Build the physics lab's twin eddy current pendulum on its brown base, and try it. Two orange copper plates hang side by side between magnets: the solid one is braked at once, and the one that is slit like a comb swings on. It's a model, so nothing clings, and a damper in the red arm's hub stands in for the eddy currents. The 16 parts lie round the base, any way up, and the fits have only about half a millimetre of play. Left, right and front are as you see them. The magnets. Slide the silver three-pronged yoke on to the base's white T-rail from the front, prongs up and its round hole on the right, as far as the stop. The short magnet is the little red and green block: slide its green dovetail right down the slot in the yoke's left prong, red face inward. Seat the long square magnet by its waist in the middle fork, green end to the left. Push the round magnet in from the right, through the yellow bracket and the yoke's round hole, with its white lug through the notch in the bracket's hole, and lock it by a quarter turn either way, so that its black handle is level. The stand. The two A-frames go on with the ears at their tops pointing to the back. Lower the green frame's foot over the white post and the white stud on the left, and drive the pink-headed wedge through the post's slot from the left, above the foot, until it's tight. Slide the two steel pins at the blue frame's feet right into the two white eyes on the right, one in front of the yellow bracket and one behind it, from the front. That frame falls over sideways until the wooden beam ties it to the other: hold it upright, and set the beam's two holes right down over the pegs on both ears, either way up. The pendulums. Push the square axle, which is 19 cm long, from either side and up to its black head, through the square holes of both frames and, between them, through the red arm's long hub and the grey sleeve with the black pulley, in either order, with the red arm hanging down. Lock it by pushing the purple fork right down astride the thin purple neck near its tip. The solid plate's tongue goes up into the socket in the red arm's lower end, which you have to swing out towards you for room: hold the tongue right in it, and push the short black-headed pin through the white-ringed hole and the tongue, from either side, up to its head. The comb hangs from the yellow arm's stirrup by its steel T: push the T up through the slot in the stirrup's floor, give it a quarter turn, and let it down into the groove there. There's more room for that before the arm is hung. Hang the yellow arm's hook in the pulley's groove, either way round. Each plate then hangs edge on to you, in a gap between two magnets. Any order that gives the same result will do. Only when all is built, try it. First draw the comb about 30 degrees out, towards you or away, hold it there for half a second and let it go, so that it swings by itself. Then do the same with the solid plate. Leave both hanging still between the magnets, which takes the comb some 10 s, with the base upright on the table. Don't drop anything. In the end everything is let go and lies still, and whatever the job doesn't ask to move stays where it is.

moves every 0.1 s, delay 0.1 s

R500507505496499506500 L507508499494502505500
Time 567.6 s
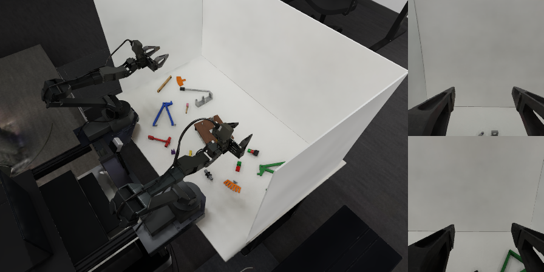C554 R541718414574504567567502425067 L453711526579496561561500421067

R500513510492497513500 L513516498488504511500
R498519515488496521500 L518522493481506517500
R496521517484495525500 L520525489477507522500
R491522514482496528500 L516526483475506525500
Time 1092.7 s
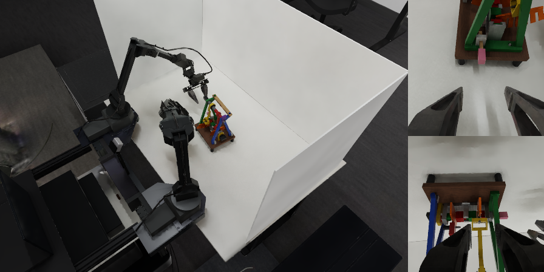C554 R486769464542587527449498586027 L499786511538566435414500449049

hold
hold
hold
hold
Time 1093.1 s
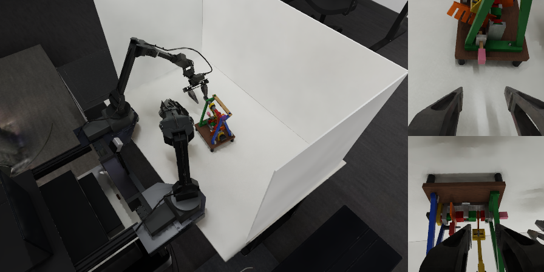C554 R486769464542587527449498586027 L499786511538566435414500449049

hold
hold
hold
hold
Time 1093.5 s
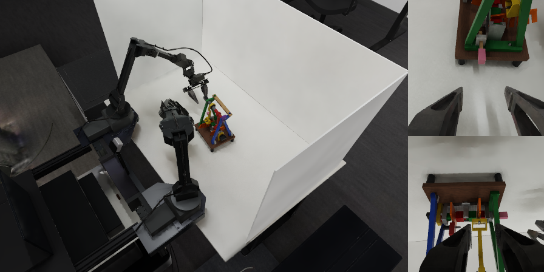C554 R486769464542587527449498586027 L499786511538566435414500449049

hold
hold
hold
hold
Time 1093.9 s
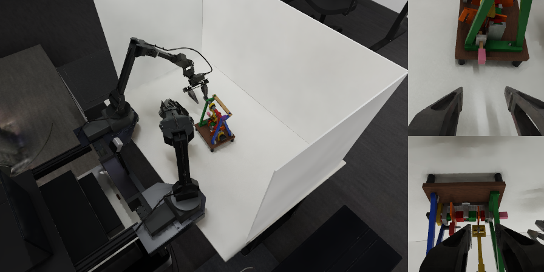C554 R486769464542587527449498586027 L499786511538566435414500449049

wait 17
R503502498502501496494
R506505497503501493494
R513512493505502487500
R520519490506503482500
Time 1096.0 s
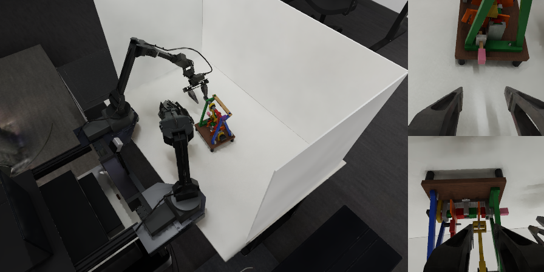C554 R487770464547583529450497587022 L499786511538566435414500449049

R526524488507502480500
R527524488506500482500
R524521489504499485500
R521518490503498487500
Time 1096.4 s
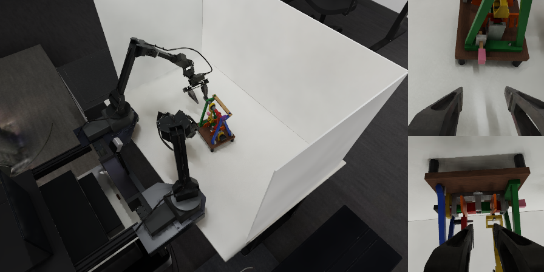C554 R495777461564569535453498588022 L499786511538566435414500449049

R518516492503498489500
R516514492503498491500
R514511492502498492500
R511508493501499494500
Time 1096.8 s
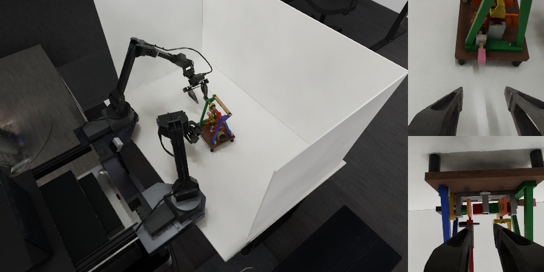C554 R499781460570559541451498587022 L499786511538566435414500449049

R510507493500499495500
R511507493500500495500
R512507492500500495500
R513507492501501495500
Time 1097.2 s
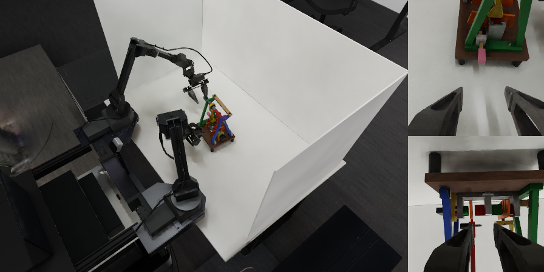C554 R501783459572554543449498586022 L499786511538566435414500449049

R512507492501501496500
R510505493500501497500
R508503494
R507502493
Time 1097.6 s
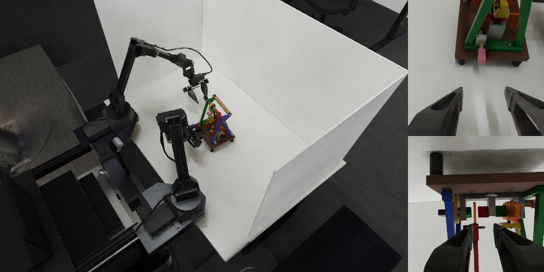C554 R503785459574551545449498586022 L499786511538566435414500449049

R506502493
R506502494
R506502494
R505501495
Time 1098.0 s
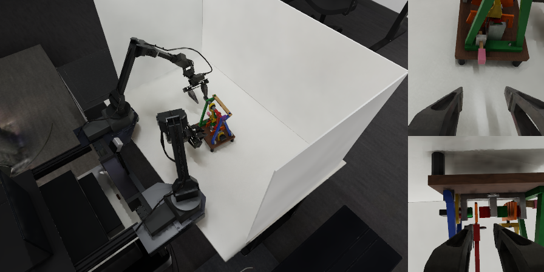C554 R503785458574550544449499586022 L499786511538566435414500449049

R503501497
hold
hold
hold
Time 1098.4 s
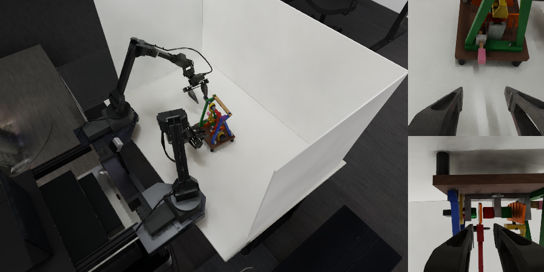C554 R504785458575550544450499586022 L499786511538566435414500449049

hold
hold
hold
hold
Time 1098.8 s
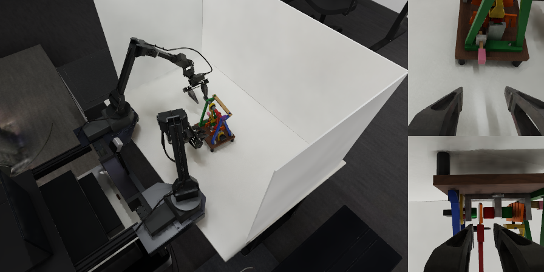C554 R504785458575550544450499587022 L499786511538566435414500449049

hold
hold
hold
R506504504
R512508506
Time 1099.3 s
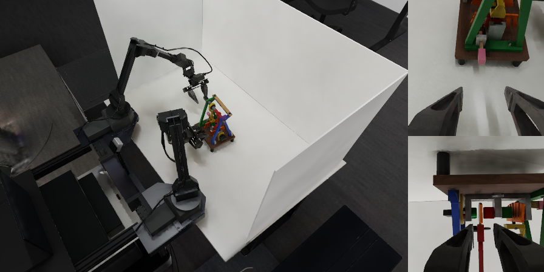C554 R505785458575550544450499586022 L499786511538566435414500449049

R514510507
R512508508
R508505509
R506504508
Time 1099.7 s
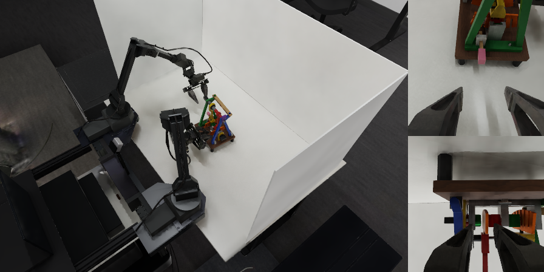C554 R509788459575550543450500587022 L499786511538566435414500449049

R505503508
R505503508
R506503508
R506503507
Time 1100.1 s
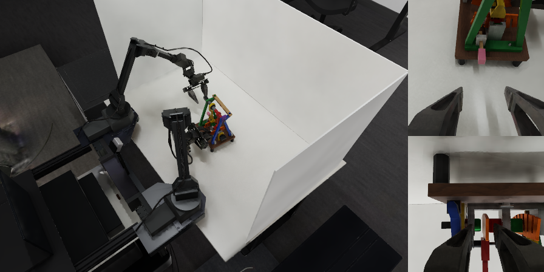C554 R511790460575551543450500587022 L499786511538566435414500449049

R504502506
R501500505
R500499504
R500499503
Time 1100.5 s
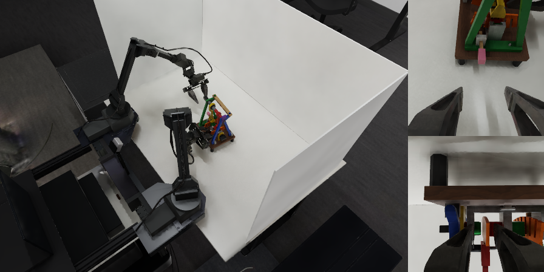C554 R513791461575551543450500587022 L499786511538566435414500449049

R500499503
R500499504
R500499502
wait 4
R500500501500500500478
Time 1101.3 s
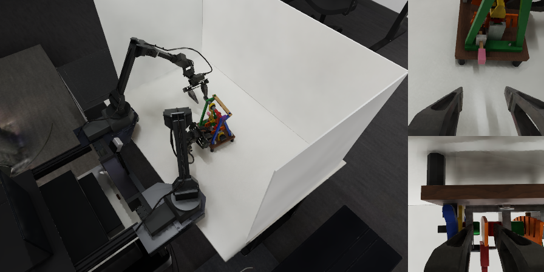C554 R513791462575551543450500587022 L499786511538566435414500449049

R500500501500500500478
R500500500500500500489
hold
hold
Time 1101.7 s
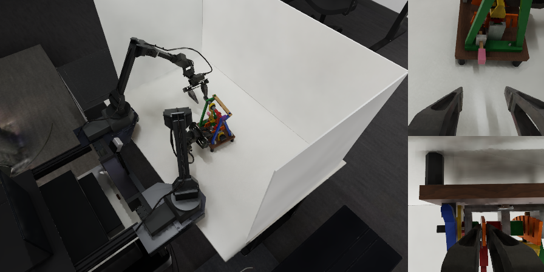C554 R513791462575550543450499587003 L499786511538566435414500449049

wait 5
R492497496496500506497
R485494492493500513497
R480491490491500518497
R478489488491500520497
R485492492495501513497
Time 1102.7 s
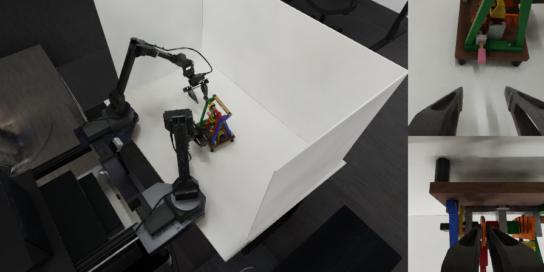C554 R509789460566564538450501586003 L499786511538566435414500449049

R485491492495501513497
R484488491493501515497
R481485491492501519497
R482483492492502520497
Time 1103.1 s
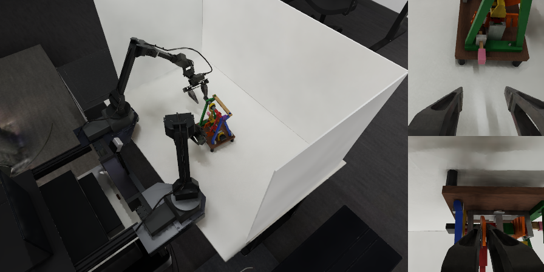C554 R503786456555578531448503586003 L499786511538566435414500449049

R488488495496503514497
R493493499500504508497
R497497501501502503497
R499497502
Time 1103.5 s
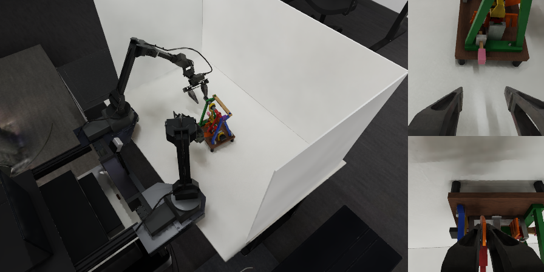C554 R500783454544586524449501586003 L499786511538566435414500449049

R500497502
R500498502
R500498502
R500498502
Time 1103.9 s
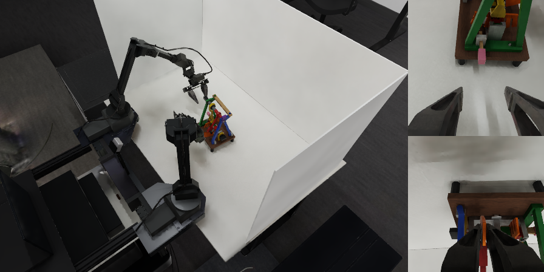C554 R499783454543587524450501587003 L499786511538566435414500449049

R500498502
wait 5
R500499501500500500525
R500499501500500500525
R500501499500500500519
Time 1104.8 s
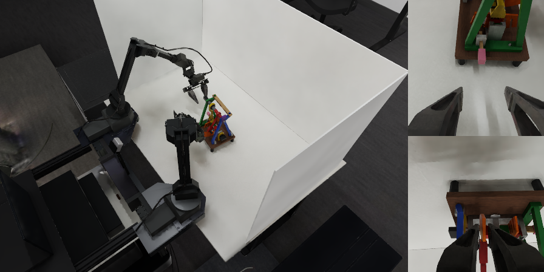C554 R499782454543587525450500587016 L499786511538566435414500449049

hold
R500502498
R500502498
R500502498
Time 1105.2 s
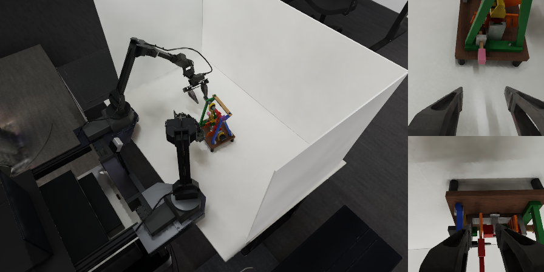C554 R500782454543587525450500587027 L499786511538566435414500449049

R495491496
R490482492
R483468489
R475460488
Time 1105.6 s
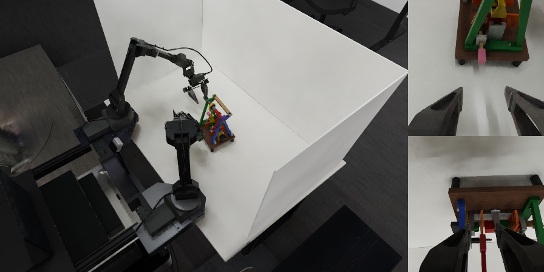C554 R499778453543587525451500587027 L499786511538566435414500449049

R481472492
R489486498
R496496501
R497498502
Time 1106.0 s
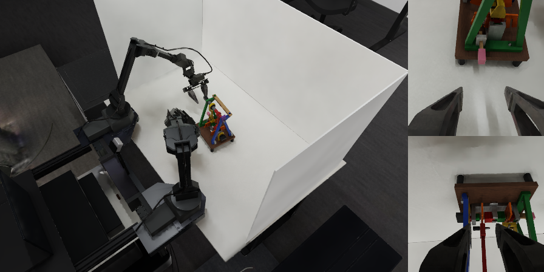C554 R494770450543587524451500587027 L499786511538566435414500449049

R497498502
R497498502
R497499502
R498499501
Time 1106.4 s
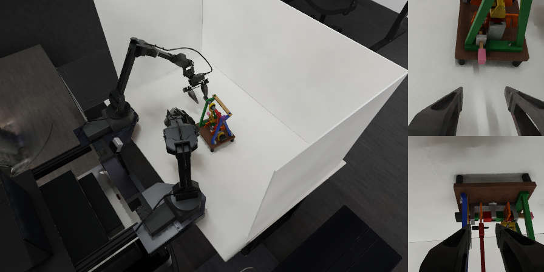C554 R493770450543587525451500587027 L499786511538566435414500449049

hold
hold
hold
hold
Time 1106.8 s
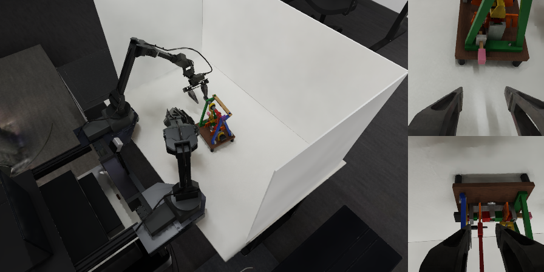C554 R493769450543587525450500587027 L499786511538566435414500449049

hold
hold
hold
hold
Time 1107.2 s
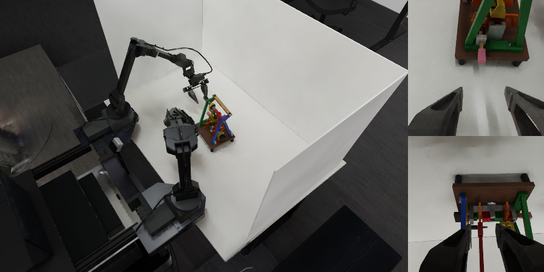C554 R493769450543587525450500587027 L499786511538566435414500449049

hold
hold
hold
hold
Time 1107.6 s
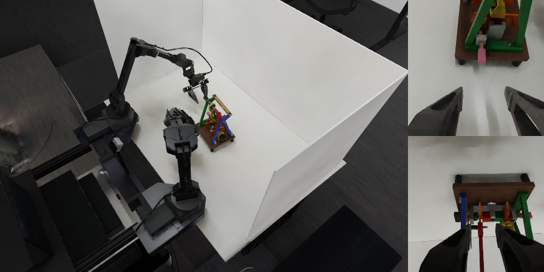C554 R493769450543587525450500587027 L499786511538566435414500449049

hold
hold
hold
hold
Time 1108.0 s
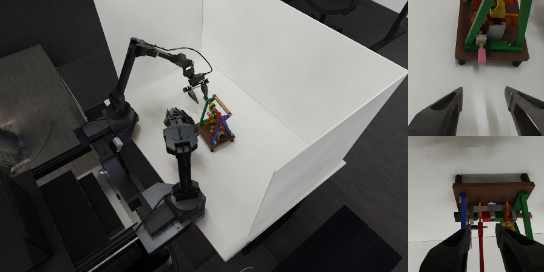C554 R493769450543587525450500587027 L499786511538566435414500449049

done
